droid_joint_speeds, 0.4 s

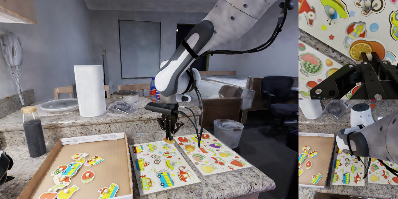R joints 2 9 5 -130 -1 137 77, 519 63 77, -2 -1 -100, 93 37 -2, 12. Camera 10 421 413, 87 -43 -25, -44 -90 0

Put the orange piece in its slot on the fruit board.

[-0.13, 0.02, -0.20, -0.11, 0.03, 0.12, 0.61, 1.00]
